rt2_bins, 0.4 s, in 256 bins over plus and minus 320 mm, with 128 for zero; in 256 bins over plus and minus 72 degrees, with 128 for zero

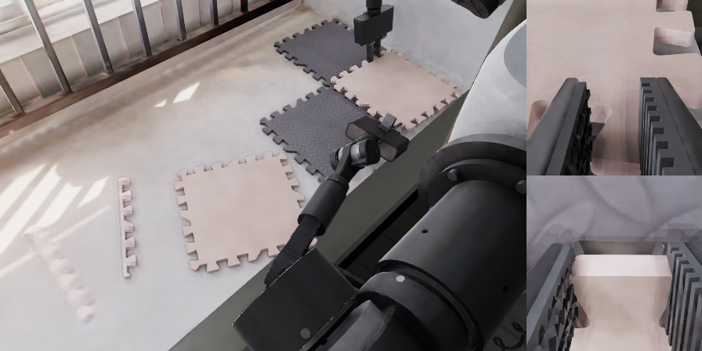R 606 -563 31, -25 2 -97, -7 -100 0, 25. L 356 -331 35, 7 -96 -27, -100 -7 0, 14. Camera -9 509 832, 47 -44 -77, -68 -73 0

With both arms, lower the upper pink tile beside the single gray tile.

0 128 128 127 128 128 128 255 128 128 127 128 128 128 255
